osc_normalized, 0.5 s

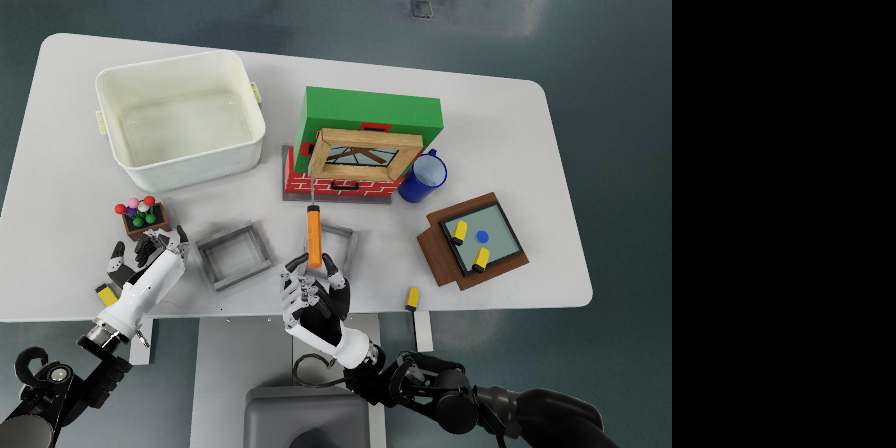R 330 89 204, 98 3 21, -2 100 -6, 17, tips -63 125 174, -72 165 192, -67 123 143, -86 121 132, -107 126 124. L 383 347 56, 80 34 -50, 39 -92 0, 84, tips 29 92 189, 28 205 194, 40 128 150, 61 130 141, 82 136 135. Camera 195 170 748, 31 -19 -93, 0 -98 20

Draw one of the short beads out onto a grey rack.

[0.000, 0.000, 0.000, 0.000, 0.000, 0.000, 1.00, 0.000, 0.000, 0.000, 0.000, 0.000, 0.000, 0.000, 0.000, 0.000, 0.000, 0.000, 0.000, 0.000, 0.000, 0.000, 0.112, -0.453, 0.404, -0.038, -0.016, -0.119, 0.21, 0.009, 0.099, 0.012, 0.028, -0.139, 0.037, 0.000, 0.000, 0.000, 0.000, 0.000, 0.000, 0.000, 0.000, 0.000]
